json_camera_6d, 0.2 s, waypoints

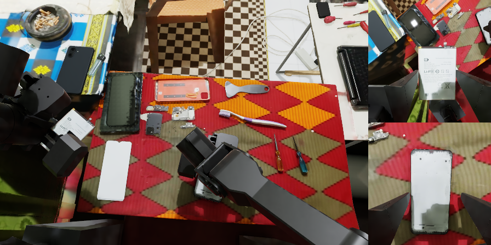R 86 120 645, 8 10 99, 97 22 -10, 86. L -233 19 481, 16 13 98, 77 60 -20, 60. Camera 677, 0 -34 -94
{"right": {"position": [0.086, 0.120, 0.645], "rotation": [0.229, -0.970, 0.083, 0.971, 0.221, -0.097], "gripper": 0.086}, "left": {"position": [-0.233, 0.019, 0.481], "rotation": [0.613, -0.790, 0.000, 0.774, 0.600, -0.205], "gripper": 0.060}}

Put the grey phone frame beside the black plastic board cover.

{"right": {"position": [0.082, 0.119, 0.647], "rotation": [0.230, -0.969, 0.087, 0.970, 0.221, -0.096], "gripper": 0.086}, "left": {"position": [-0.233, 0.020, 0.481], "rotation": [0.604, -0.797, 0.000, 0.780, 0.592, -0.202], "gripper": 0.049}}
